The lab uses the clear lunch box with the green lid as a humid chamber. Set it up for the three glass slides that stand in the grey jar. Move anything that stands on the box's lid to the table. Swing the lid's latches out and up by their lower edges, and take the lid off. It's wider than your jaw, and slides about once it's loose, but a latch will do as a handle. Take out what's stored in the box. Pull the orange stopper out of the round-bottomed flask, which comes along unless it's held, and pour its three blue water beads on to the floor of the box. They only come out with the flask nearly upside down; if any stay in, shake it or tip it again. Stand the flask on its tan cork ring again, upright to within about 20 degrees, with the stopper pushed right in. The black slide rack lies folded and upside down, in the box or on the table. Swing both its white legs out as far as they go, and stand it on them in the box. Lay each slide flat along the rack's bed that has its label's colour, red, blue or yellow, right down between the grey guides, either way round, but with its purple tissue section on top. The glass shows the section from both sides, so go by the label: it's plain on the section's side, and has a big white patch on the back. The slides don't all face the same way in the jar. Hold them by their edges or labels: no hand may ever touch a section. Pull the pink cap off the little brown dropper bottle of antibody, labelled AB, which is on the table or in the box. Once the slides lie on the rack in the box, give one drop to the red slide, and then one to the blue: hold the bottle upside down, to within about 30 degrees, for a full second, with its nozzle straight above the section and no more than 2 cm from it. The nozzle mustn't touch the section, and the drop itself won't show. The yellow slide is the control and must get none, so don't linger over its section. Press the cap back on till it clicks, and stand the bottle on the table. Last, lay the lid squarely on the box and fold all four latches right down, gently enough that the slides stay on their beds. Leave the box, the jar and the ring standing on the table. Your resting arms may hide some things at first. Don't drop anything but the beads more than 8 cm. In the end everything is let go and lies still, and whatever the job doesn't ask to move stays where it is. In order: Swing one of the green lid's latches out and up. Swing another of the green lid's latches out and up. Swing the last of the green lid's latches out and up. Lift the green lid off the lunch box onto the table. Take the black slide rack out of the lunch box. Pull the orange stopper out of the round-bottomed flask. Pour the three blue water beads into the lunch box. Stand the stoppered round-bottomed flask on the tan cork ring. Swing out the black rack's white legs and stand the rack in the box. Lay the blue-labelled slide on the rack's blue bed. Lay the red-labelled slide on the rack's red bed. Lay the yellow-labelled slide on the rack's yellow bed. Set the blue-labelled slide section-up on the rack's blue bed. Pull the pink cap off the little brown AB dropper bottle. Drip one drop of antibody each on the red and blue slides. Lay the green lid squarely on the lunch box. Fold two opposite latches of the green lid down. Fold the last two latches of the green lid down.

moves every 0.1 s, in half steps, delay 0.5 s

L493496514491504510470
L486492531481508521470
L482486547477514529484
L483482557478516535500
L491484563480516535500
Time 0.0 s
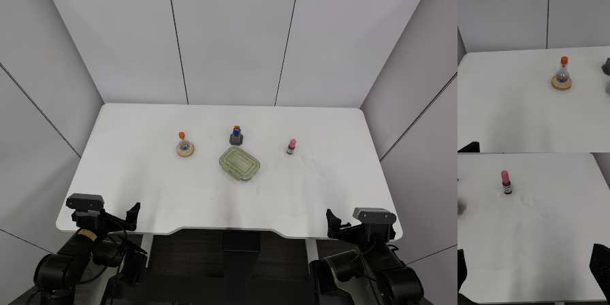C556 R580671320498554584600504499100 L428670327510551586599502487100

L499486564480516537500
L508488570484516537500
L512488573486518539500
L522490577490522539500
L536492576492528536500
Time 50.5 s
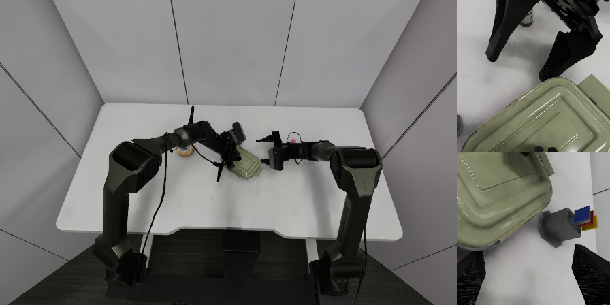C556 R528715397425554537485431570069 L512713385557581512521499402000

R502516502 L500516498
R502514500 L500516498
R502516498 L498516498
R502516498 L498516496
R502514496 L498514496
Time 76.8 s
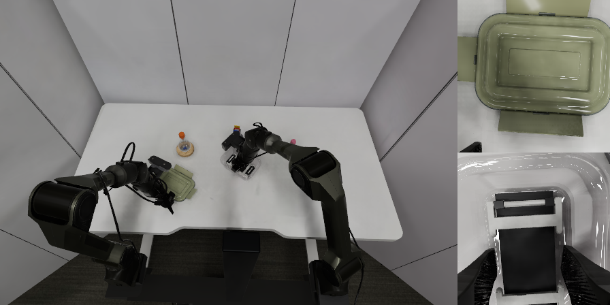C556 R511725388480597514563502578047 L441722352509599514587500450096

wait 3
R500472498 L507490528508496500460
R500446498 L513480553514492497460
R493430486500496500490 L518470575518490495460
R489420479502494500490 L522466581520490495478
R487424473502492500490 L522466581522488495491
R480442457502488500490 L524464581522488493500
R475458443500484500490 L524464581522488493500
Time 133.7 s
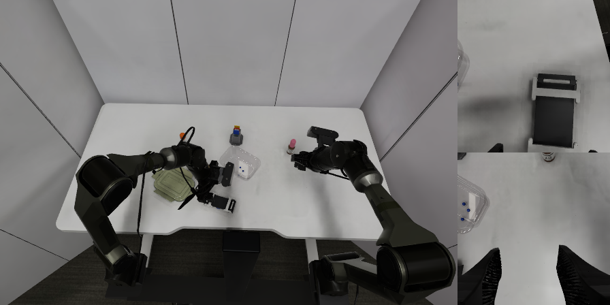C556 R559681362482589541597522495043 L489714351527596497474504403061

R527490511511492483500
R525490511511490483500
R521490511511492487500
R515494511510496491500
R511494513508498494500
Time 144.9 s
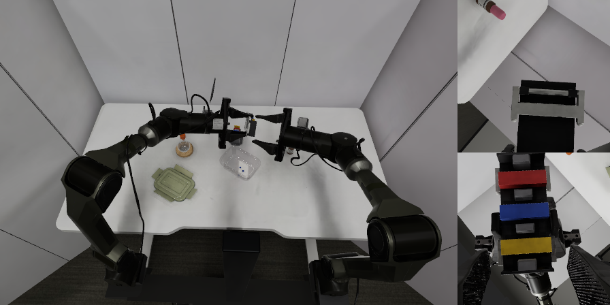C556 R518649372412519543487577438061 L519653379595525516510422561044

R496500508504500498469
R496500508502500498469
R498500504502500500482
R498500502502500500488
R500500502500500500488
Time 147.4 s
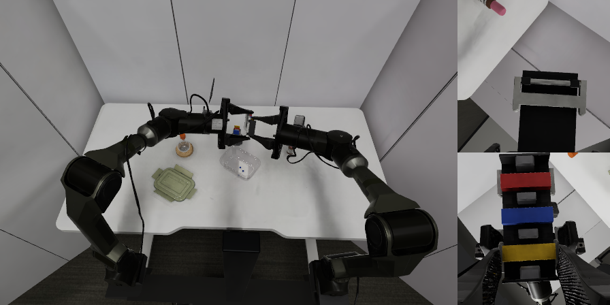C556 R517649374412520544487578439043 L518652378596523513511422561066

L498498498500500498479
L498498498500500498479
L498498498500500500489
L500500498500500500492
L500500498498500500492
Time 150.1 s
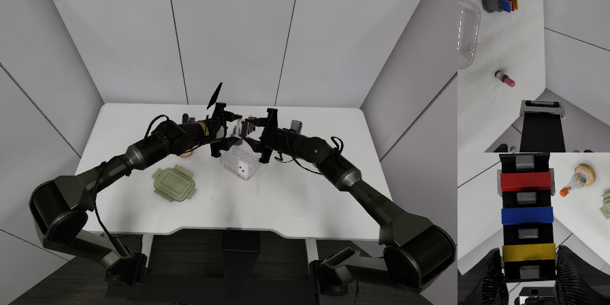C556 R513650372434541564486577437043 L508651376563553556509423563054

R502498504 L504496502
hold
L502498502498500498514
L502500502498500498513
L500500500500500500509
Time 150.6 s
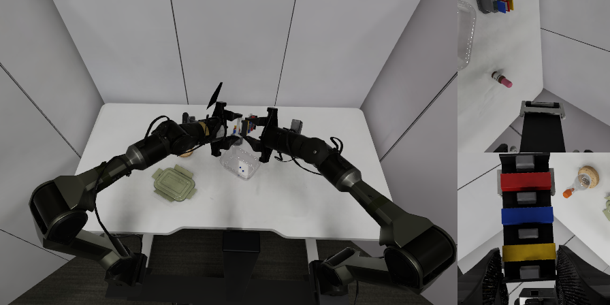C556 R513649373435539565486578439043 L509650376563552557509421561054

L502506498
L500506498
L500506500
L509514510500508498500
L519520517500516494500
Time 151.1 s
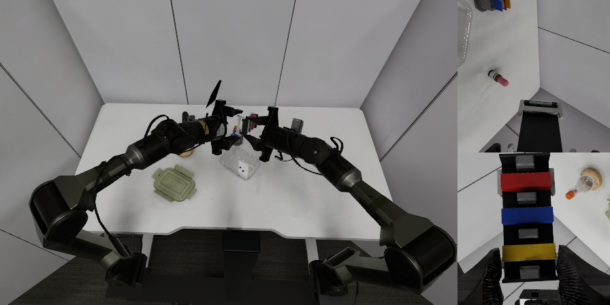C556 R513648373436539566486579440043 L509648377564551558507421561066

L525524521499520490500
L529526521497520488500
L531526520497522486500
L531526520497522486500
L535524522497526484500
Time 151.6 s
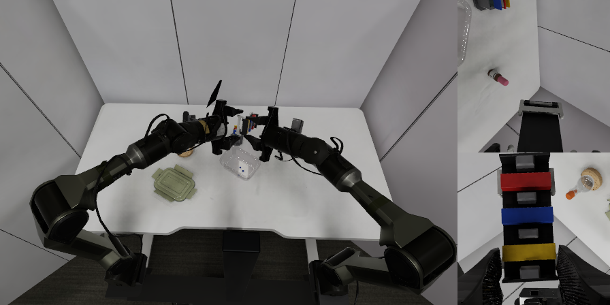C556 R513648373436539566486579440043 L509649378565550557508421561066

L537522518497526482500
L533512510499524484500
L522500501499516490500
L514492493500510494500
L509490490500508496500
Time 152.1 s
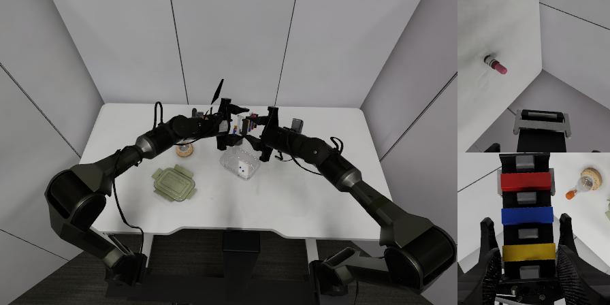C556 R513648373436539566486579440043 L515655383576545547509421561066

L507492490500506496500
L507492490500506496479
L505494490500504496479
L504496492500504498489
L504496494498502498492
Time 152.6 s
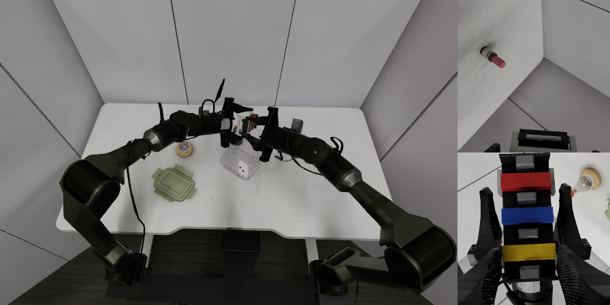C556 R513648373436539566486579440043 L518658387582540540509421561066

L504498494498502498492
L504498494498502498492
R504504498500490506490 L498498494498512492490
R508504498501482512490 L492498496497520486490
R508506498503474516490 L488498497497526482490
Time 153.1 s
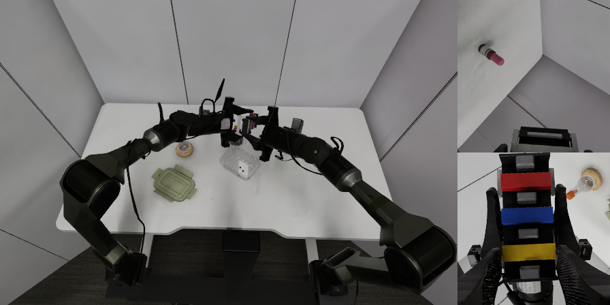C556 R513648373436539566486579441043 L519657387583539539509421561054

R508506500505472520490 L486500497499528482490
R506506500503480514490 L492500496499520488490
R506506500505482514490 L494498496499520488490
R508504502505480514490 L492498496499524486490
R506506502505484510490 L494498494501520488490
R508506502505482512490 L492498492499522486490
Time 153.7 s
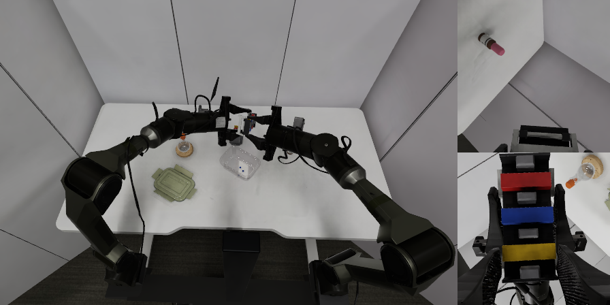C556 R514648373427534560487578439043 L517657387589534530509422562054

R508506502505480514490 L492498492501524484490
R508506502503484512490 L494498492501520488490
R504504500502492506490 L497496490502514494490
L502494492502508498490
L504494492504506498490
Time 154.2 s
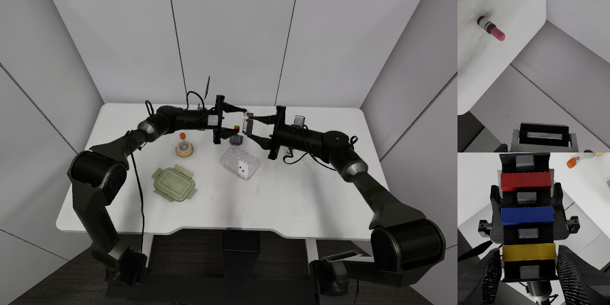C556 R515648373417525549487578439043 L514657387595526518509422562054

L504496492
L504496492
R502504502 L504496492
R502504502 L504498492
R502504500 L504498492
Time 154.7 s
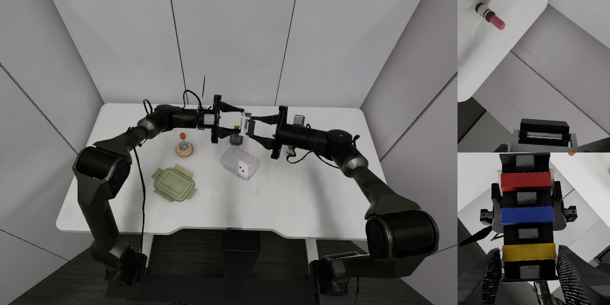C556 R516649373412520543488578439043 L513658387597520510509422562054

R502504502 L504498494
L504498494
L502498494
L502498494
L502498494
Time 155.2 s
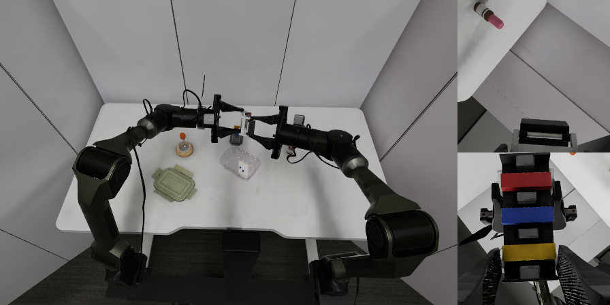C556 R516648373412519543488579439043 L513657387598520510509422562054

L502498494
L502498496
L502498496
L502498496
L502500496
L502500496
L502500496
L502498496
L502500496
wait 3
L502500498500500500514
L500500498500500500513
L500500500498498502508
R495490490 L487510527494488504500
R493486488504496502490 L484514537492484506500
R493486490504496502490 L486514533494486504500
R495488490 L491504514494490504500
R495490490 L498492492498494502500
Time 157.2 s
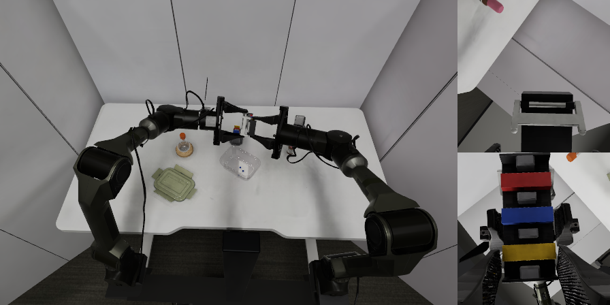C556 R517650375413521544487578438043 L515655382599517503512420558065

R496492492 L503482476
R498496496 L508478468
L509484476
L505492486
L504498492498500500475
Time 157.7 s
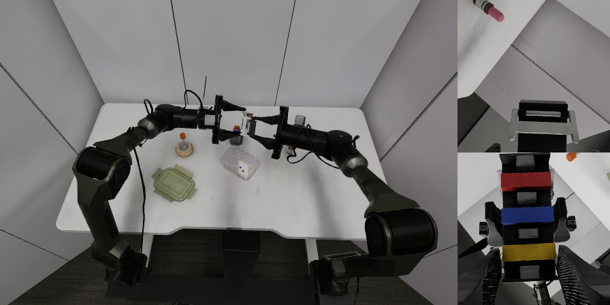C556 R517650374413520544487578439043 L514656385598519508511421561066

L504498494498500500475
L504498496498500500487
L504498496
L504498496
hold
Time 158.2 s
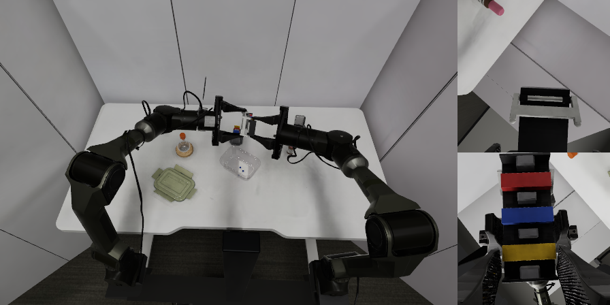C556 R517649374412520544487578439043 L514653382598519509510421561060

hold
L499508510
L497516522
L492520530
L488524537
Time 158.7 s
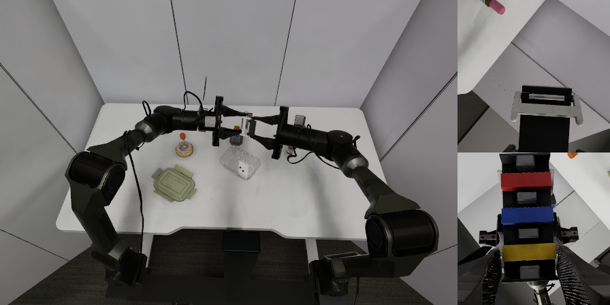C556 R517649374412520544488579439043 L514653381598520509510422561042

L489516527
L493514522
L491516526
L490520531
L489520529
L490520531
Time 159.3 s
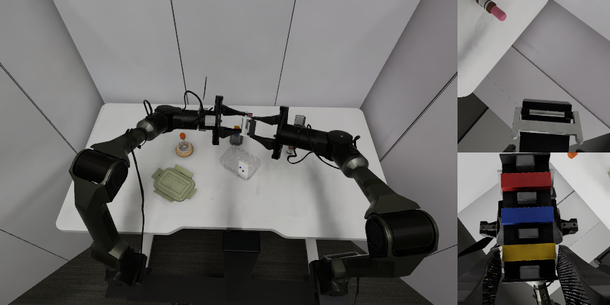C556 R517649374412520544488578439043 L514656384598520508510422562042

R498498498 L492522530
R498498498 L492522530
R498498498 L491524528
R498498498 L493520524
L495516520
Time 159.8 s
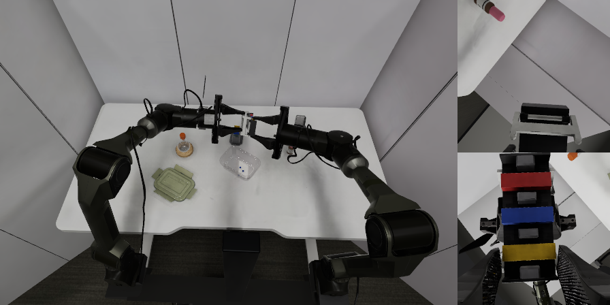C556 R517650374413520544487578439043 L514656386598519507511422561042

L495516518
L493516518
L493516516
L493516518
L495516516
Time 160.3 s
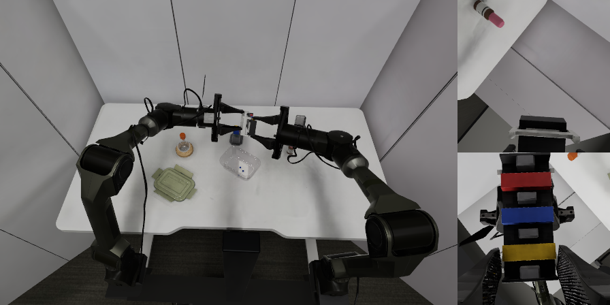C556 R517650374413520544487578439043 L513658388598519507511422561042

L495514514
R498496498 L495512512
R498496498 L495510510
R498496496 L495508510
R498496498 L500494492
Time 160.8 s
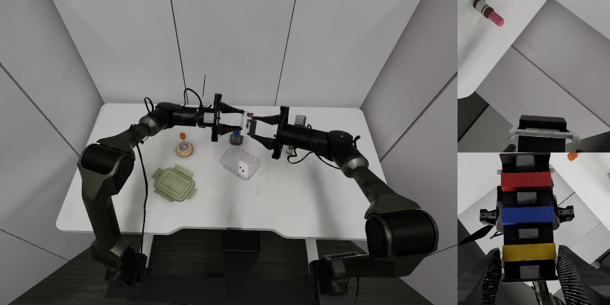C556 R517650374413520544487578439043 L513658388598518505511422561042

R498496498 L505482474
R498496498 L508470456
R500496498 L511460439
L512450429
R504500506 L516444421500506496500
R507506512 L516442421500510494500
R509508514498506498490 L514444425500512494500
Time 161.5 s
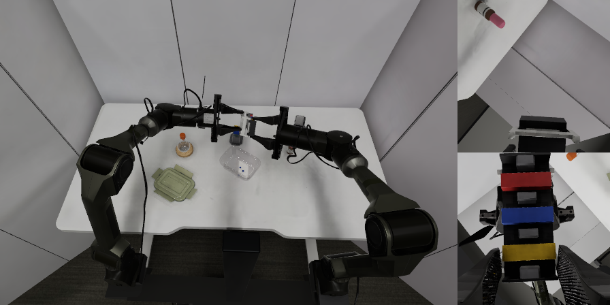C556 R517650374412520544488578439043 L513658388598519508511422561042

R507508512498506498490 L510448429498510494500
R507506512 L511452431498510494500
R505506510 L511454431498510494500
R502504506 L511454431500512494500
R502504504 L511454431500512494500
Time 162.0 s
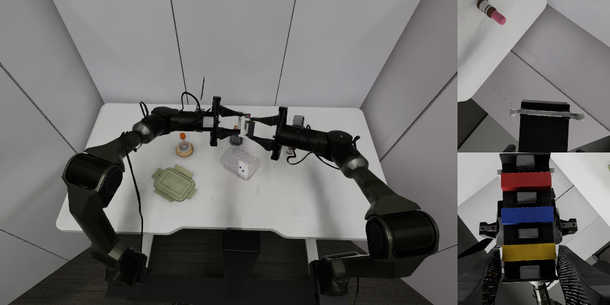C556 R516648372411519541488579439043 L513654382597522513510421561042

R502504502 L509454431500512494500
R500504502 L511458437498512494500
R500504502 L513462441498514492500
R500504502 L515464445498516492500
R500504502 L517466445498516492500
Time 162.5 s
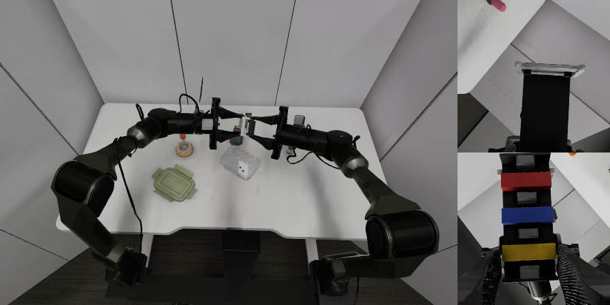C556 R516649373412519543487579439043 L512649376597522513509421561042

L517464445498516492500
L517464445498516492500
L516468451500516492500
L512478463500512494500
L512480465498512494500
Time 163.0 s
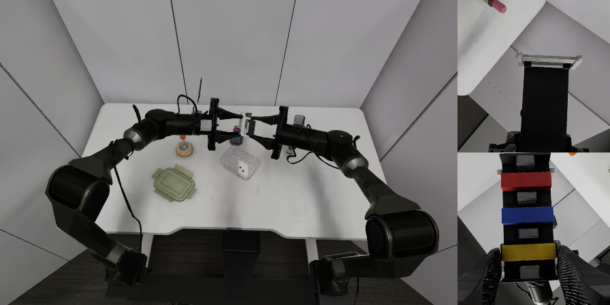C556 R516649373412519543487578439043 L511648375596523515509421561042

L512480465498512494500
R502504502 L509492484498512494500
R502504502 L504504500500512494500
R502504502 L506500498500512494500
R502504502 L492504502500510494500
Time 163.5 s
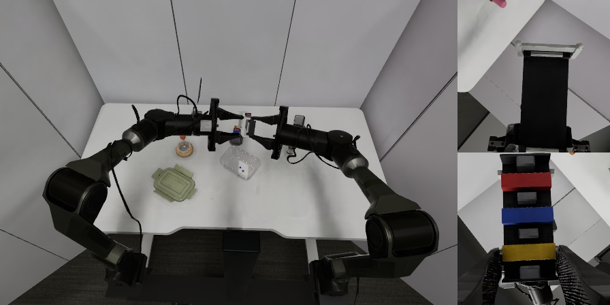C556 R516648373412519543487578439043 L512646373596523514509421561042

L480504509500506496500
L473506515
L471506518
L471506518
R498498494 L473508519
R498498494 L473510519
R498498494 L473512517
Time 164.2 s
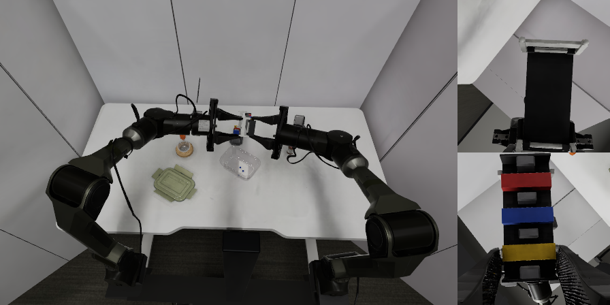C556 R516649374412519543487578439043 L511646372598520508511422561042

R498498496 L473512515
R498498496 L475512515502496504500
R498498496 L481510513502496504500
R498498496 L485508513502496504500
L489508513
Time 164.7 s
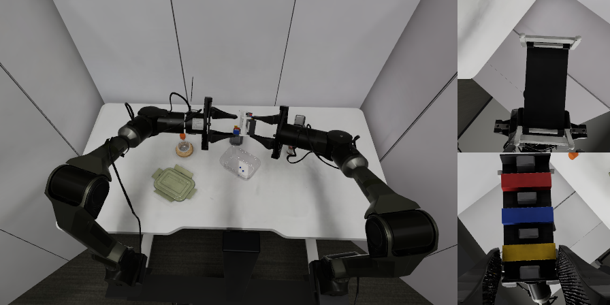C556 R517649374413520544487578439043 L507645372598518506511422562042

L489506513
L489506513
L489506513
L491504510
L494504508
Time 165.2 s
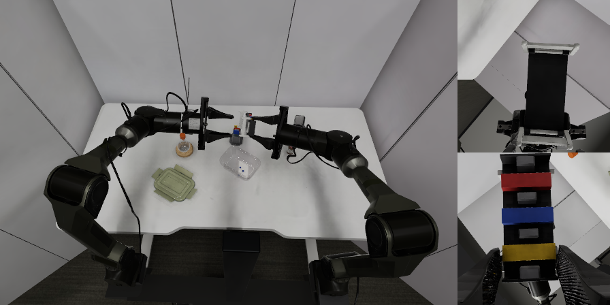C556 R517649374412520544487578439043 L505646372598519506511422562042

L498502504
hold
hold
hold
hold
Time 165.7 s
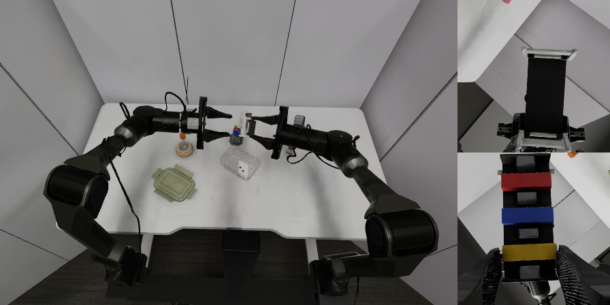C556 R517649374412520544487578439043 L504647374598519507511422562042

R496516500507496488490
R492536502515490475490
R492550504522486467490
R493558510526486461490
R495560514528486461490
R495558516528484459490
R497556516528484461490
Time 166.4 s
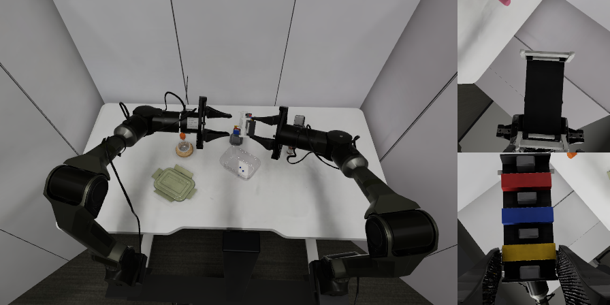C556 R516650373412521543490580440043 L504647374598520507511422561042

R499556514530482460490
R501554516530482460490
R501552516530480460490
R503550518530480462490
R505552518530478462490
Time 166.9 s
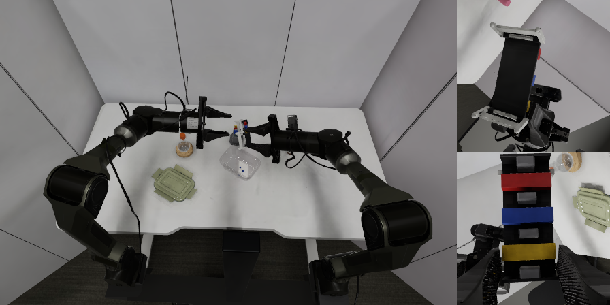C556 R514662373414537536518587454043 L504647374598520508511422561042

R505550518530478464490
R505548520530478464490
R505546520532476464490
R507544522532476464490
R507542522532474466490
